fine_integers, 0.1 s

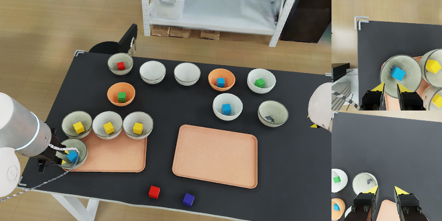R 648 -433 177, 25 6 -97, -93 -25 -26, 25. L 444 371 110, 22 0 -98, 98 -1 22, 25. Camera 89 -15 940, 57 7 -82, 13 -99 0
64847,-43279,17738,-23263,17797,-2359,2523,44442,37077,10965,21108,20984,2394,2496

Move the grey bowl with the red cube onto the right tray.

64863,-43280,17762,-23268,17789,-2377,2474,50890,36252,11609,21219,20740,2453,2498
